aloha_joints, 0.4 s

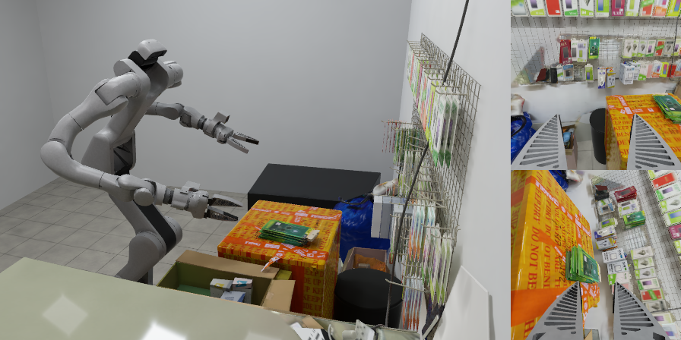R joints -97 -41 8 -123 -43 8 2, 457 -208 116, 87 40 -27, 35 -13 93, 58. L joints 127 -3 -8 -164 -4 16 -6, 346 256 218, 94 -1 -34, -2 -100 -2, 119. Camera 1057 -1673 855, -32 88 -34, 94 34 0
[2.224, -0.052, -0.147, -2.858, -0.072, 0.282, -0.108, 0.99, -1.692, -0.710, 0.135, -2.148, -0.746, 0.141, 0.031, 0.48]

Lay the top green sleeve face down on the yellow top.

[2.224, -0.052, -0.147, -2.858, -0.072, 0.282, -0.108, 0.99, -1.506, -0.873, 0.048, -1.956, -0.926, 0.287, -0.054, 0.36]
